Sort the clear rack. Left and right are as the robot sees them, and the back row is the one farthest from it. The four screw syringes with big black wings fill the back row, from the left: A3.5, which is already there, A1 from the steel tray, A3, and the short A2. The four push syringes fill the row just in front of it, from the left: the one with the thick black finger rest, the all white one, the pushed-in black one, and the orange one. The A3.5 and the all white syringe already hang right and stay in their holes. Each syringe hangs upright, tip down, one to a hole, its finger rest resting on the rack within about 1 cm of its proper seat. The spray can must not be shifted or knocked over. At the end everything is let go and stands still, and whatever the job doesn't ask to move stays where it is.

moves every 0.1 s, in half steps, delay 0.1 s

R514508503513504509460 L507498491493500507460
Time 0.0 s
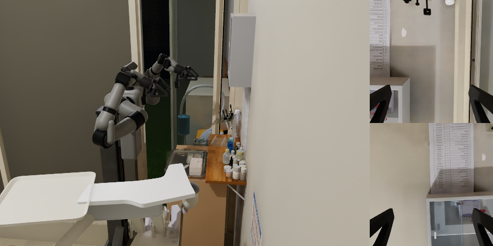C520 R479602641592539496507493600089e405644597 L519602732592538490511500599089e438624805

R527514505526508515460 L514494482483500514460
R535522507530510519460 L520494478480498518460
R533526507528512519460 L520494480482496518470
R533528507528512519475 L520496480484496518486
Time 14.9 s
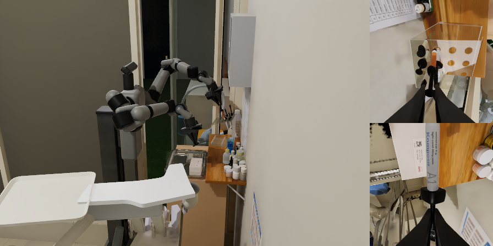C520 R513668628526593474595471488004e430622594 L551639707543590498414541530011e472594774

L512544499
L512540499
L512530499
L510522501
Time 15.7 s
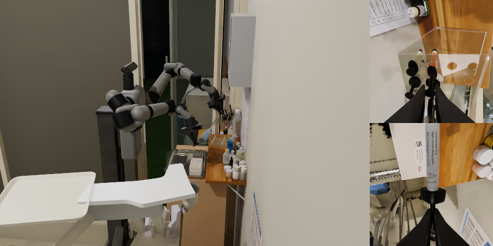C520 R513668628526593474595471488004e430622594 L554651706541591498414540530011e476599772

L506514501
L506512501
L504506502502498498514
L502504504502498498509
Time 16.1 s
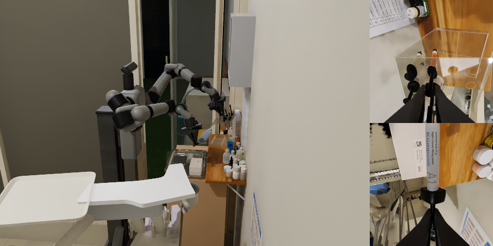C520 R513668628526593474595471488004e430622594 L555653706542591498414540530013e477600772

L500502504500500500505
L500500504
L500502504
hold
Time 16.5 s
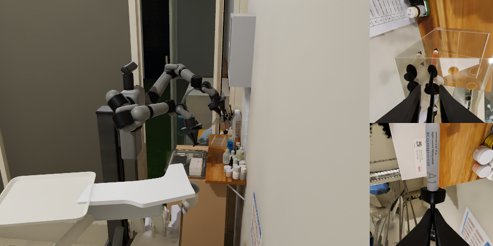C520 R513668628526593474595471488004e430622594 L555654706542591498414541530021e477600771

hold
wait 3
L496482500
L492466501
L486446501
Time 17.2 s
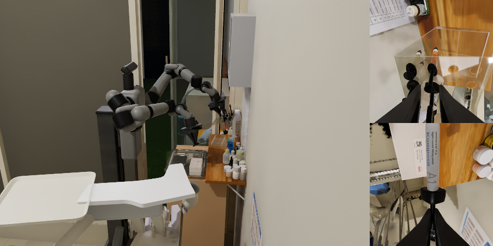C520 R513668628526593474595471488004e430622594 L555653707542591499413540530021e477600772

L482434502
L481438510496502502500
L484446520495504509500
L495474527491502513500
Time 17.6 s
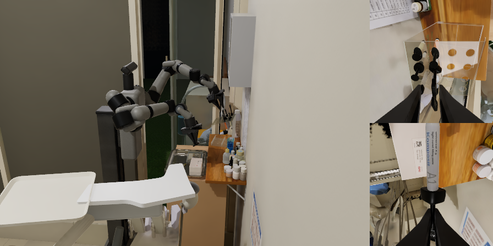C520 R513668628526593474595471488004e430622594 L553643709540592498413539530021e473596774

L505492526491500511500
L506504521493500511500
L504508516495502511500
L501504510495500507500
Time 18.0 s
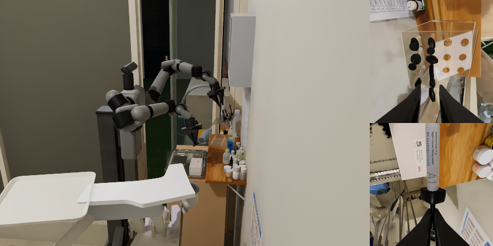C520 R513668628526593474595471488004e430622594 L553641713534594493411534530021e471597777

L502506504
L504510498
L504512496
L506512495
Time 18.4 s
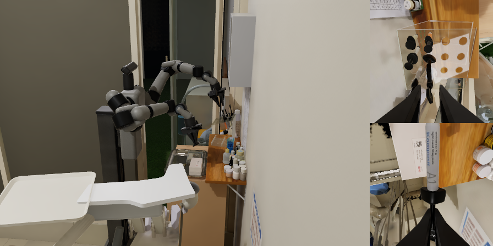C520 R513668628526593474595471488004e430622594 L553643715531595492410532529021e472598778

L504508496
L502504496
L500500496
L500498496
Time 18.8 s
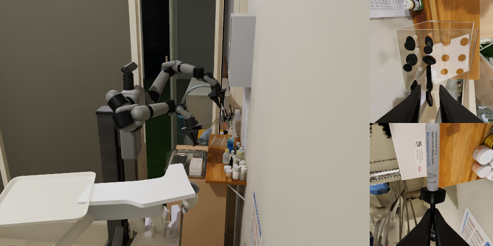C520 R513668628526593474595471488004e430622594 L554644715531595491410532528021e472599778

L500498496
L500500496
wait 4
L504508498
L508516497
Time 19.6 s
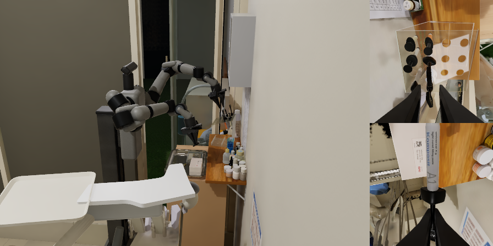C520 R513668628526593474595471488004e430622594 L554644714531595491410533528021e472599778

L506522497
L506522499
L504516502
L504514502
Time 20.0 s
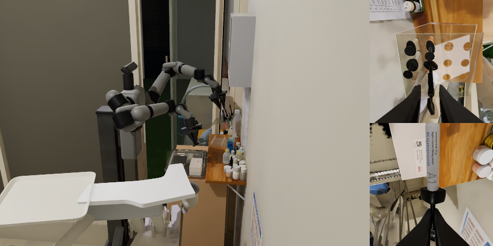C520 R513668628526593474595471488004e430622594 L555647713531594491410533529021e473600777

L504516502
L506518501
L504516502
L502510502502500500495
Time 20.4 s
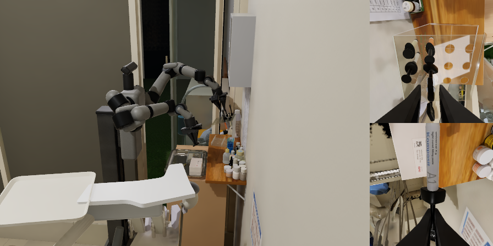C520 R513668628526593474595471488004e430622594 L556650713531595491410533529021e474601777

L500504502502500500495e500492496
L500504502500500500492
L500500500500500500494
L498498498502500500495
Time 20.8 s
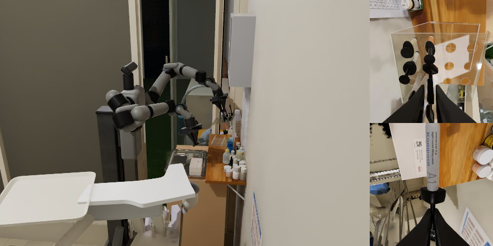C520 R513668628526593474595471488004e430622594 L557651714531595491410532528011e474601777

L498498500502500500495
L498498500500500500495
L498502500500500500495
L498502502500500500495
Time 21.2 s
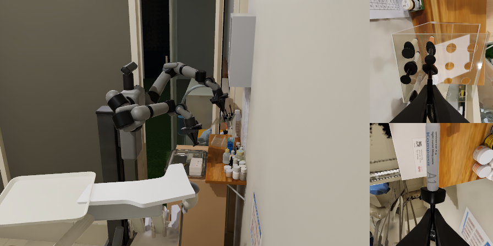C520 R513668628526593474595471488004e430622594 L557651714531595491410532528005e474600776

L498502502500500500495
L500500500500500500506
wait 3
L500492500
L500484500
L500474502
L496472504
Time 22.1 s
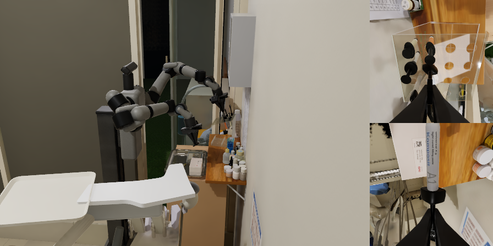C520 R513668628526593474595471488004e430622594 L556650713531595492410532529006e474599776

L494464505
L492456505
L481424506
L473396507
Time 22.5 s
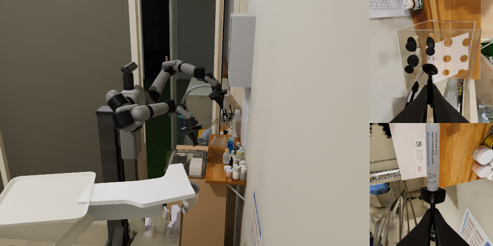C520 R513668628526593474595471488004e430622594 L554643715530595493409531529006e472597777

L466410518
L462442526
L456488541
L458510542
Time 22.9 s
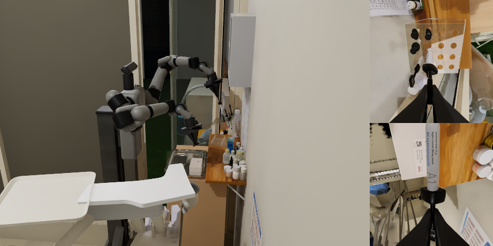C520 R513668628526593474595471488004e430622594 L547629718531595492410532529005e466593781

L469512535496498500500
L481510526
L484514522
L486518518
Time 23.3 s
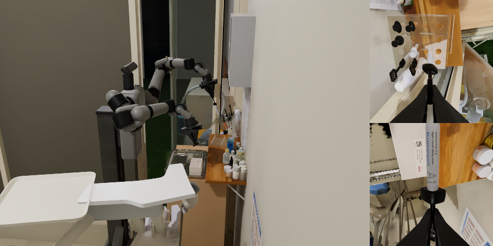C520 R513668628526593474595471488004e430622594 L541632724531595490410532529005e461598789

L489514515
L493514513
L495510511
L501512506
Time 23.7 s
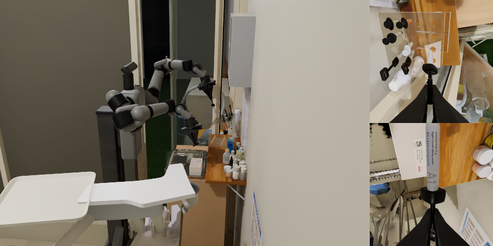C520 R513668628526593474595471488004e430622594 L539634726531594490410533529005e459600791

L504514502e498496502
L504518502e500496500
L504514500
L504504498
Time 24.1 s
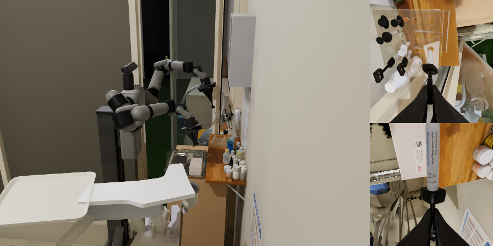C520 R513668628526593474595471488004e430622594 L539637727531595491410532528005e459601792

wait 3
L498504500
L496508500
L498512500
L502514500
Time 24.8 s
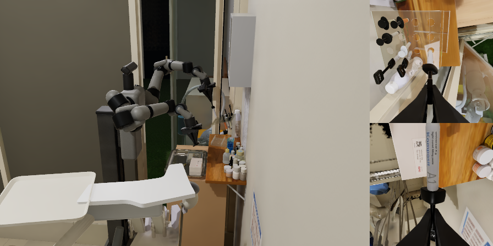C520 R513668628526593474595471488004e430622594 L539638727532594491410533529005e459601792

L502512502
L502514502
L504514500
L504518500
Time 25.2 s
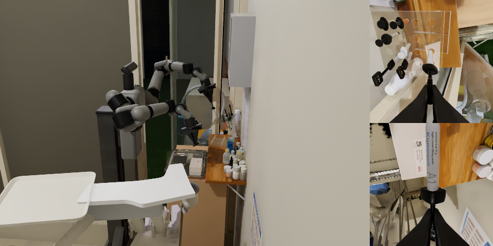C520 R513668628526593474595471488004e430622594 L539639727532594490410533529005e459601792

L504514500
L502510502
L500510502
L500508502
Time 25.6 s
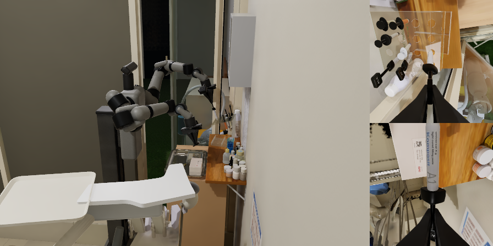C520 R513668628526593474595471488004e430622594 L540640726532594490410534529006e459602792

L500508502
L500510502
L500508502
L500504502
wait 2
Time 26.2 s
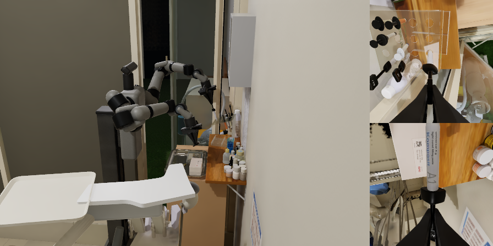C520 R513668628526593474595471488004e430622594 L540642727531595490410533528006e460602792

hold
L508516497
L516532494
L512530495
L510528497
L512522499
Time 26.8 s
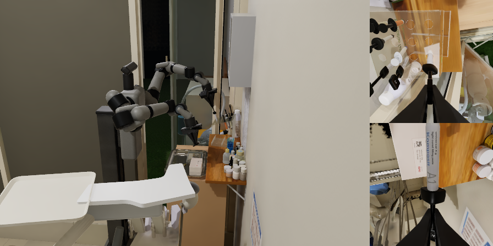C520 R513668628526593474595471488004e430622594 L541646725531594490410533529006e461603791

L510526501
L510522501
L510516499
L508514499
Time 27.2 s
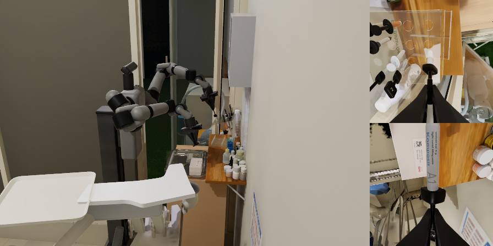C520 R513668628526593474595471488004e430622594 L543651725531595490410533529005e462604790

L506508501
L508508501
L508512501
L508514501
